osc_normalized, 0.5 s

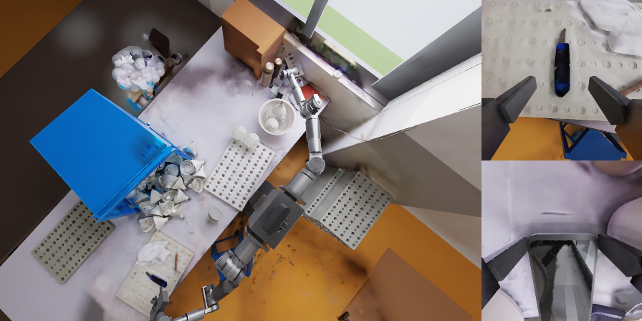R 577 -782 26, 12 1 -99, 13 -99 1, 79. L 218 946 143, 51 12 -85, 22 -98 -1, 58. Camera 288 -30 1511, 7 -8 -99, -76 -65 0

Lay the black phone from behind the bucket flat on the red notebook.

[-0.027, 0.020, 0.148, 0.001, 0.002, 0.053, 0.06, 0.000, 0.000, 0.000, 0.000, 0.000, 0.000, -0.46]
